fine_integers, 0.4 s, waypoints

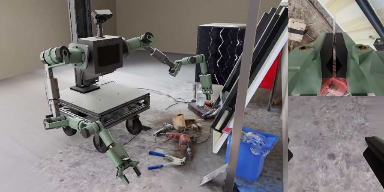R 735 -433 200, 74 0 -67, -1 -100 -1, 75. L 625 600 309, 25 2 -97, 93 -29 23, 3. Base. Camera 1433 -1211 1028, -59 73 -34, 77 63 0
73532,-43340,20015,-28657,181,-12801,7540,62472,60037,30866,24011,17854,3171,258,0,0,0

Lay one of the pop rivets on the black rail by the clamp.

73538,-43337,20022,-28646,199,-12814,7540,72161,57152,38276,19430,22209,3918,0,-1,1,-1
